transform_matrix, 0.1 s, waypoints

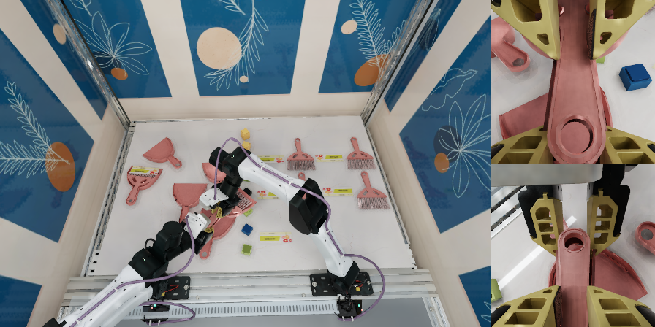R 214 108 127, -48 45 -75, 70 71 -3, 17. L 181 141 86, 61 -61 -51, -70 -71 0, 23. Camera -140 6 974, 55 0 -84, -2 -100 -1
right matrix: -0.525 0.703 -0.481 0.214 0.542 0.711 0.448 0.108 0.657 -0.025 -0.754 0.127; gripper: 0.017
left matrix: 0.358 -0.704 0.613 0.181 -0.356 -0.710 -0.608 0.141 0.863 -0.001 -0.505 0.086; gripper: 0.023

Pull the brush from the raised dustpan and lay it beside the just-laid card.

right matrix: -0.510 0.749 -0.422 0.237 0.576 0.662 0.480 0.085 0.639 0.002 -0.769 0.153; gripper: 0.000
left matrix: 0.384 -0.698 0.604 0.178 -0.370 -0.716 -0.592 0.144 0.846 0.004 -0.533 0.078; gripper: 0.000
